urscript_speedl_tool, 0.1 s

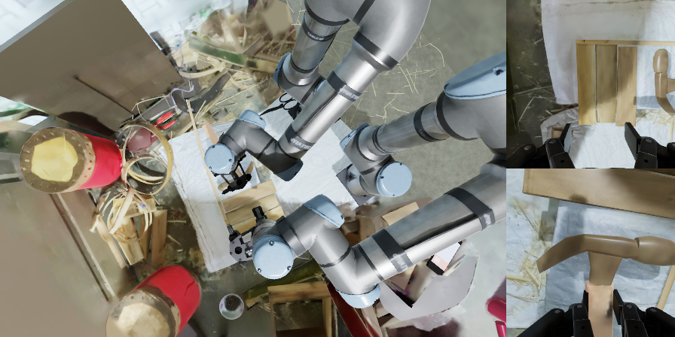R -88 895 51, 0 100 1, -84 1 -55, 32. L 35 738 -148, 0 100 0, -39 0 92, 67. Camera 1024, 0 100 4, 100 0 0

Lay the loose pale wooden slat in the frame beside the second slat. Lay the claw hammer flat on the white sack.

speedl(in_tool([-0.004, 0.001, -0.002, 0.01, 0.00, 0.03]), a=5) # right
rq_move(255) # right
speedl(in_tool([0.000, 0.000, 0.000, 0.00, 0.00, 0.00]), a=5) # left
rq_move(58) # left
